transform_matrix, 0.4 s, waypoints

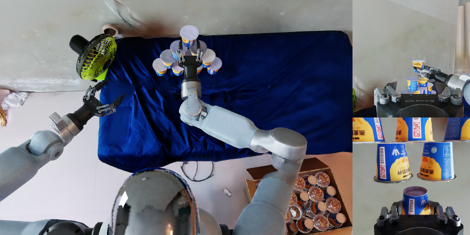R 746 -78 236, 98 5 21, -5 100 1, 56. L 505 176 268, 74 -67 -3, -67 -74 0, 81. Camera -3 -31 1159, 41 0 -91, 1 -100 0
right matrix: 0.212 -0.051 0.976 0.746 0.019 0.999 0.048 -0.078 -0.977 0.008 0.213 0.236; gripper: 0.056
left matrix: 0.025 -0.672 0.740 0.505 -0.021 -0.740 -0.672 0.176 0.999 0.001 -0.033 0.268; gripper: 0.081

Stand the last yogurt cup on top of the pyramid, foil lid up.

right matrix: 0.211 -0.053 0.976 0.745 0.016 0.999 0.051 -0.077 -0.977 0.005 0.211 0.218; gripper: 0.027
left matrix: 0.026 -0.672 0.740 0.505 -0.022 -0.741 -0.672 0.177 0.999 0.001 -0.034 0.268; gripper: 0.082
